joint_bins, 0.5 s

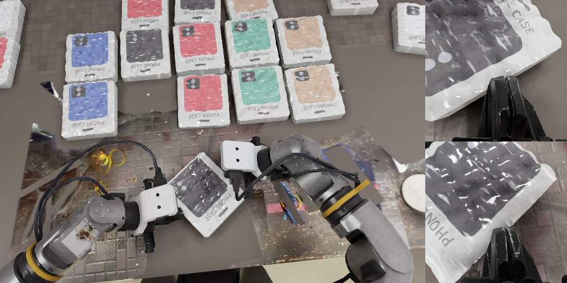R joints -51 -41 47 11 20 19 63, 289 -32 34, -3 66 -75, 100 5 1, 0. L joints -16 55 -23 -37 -27 50 -43, 209 50 33, 18 -72 -67, -96 -27 4, 0. Camera 101 -14 680, 37 2 -93, 4 -100 0

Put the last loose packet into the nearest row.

123 142 128 136 128 136 119 0 130 138 138 153 129 104 112 0
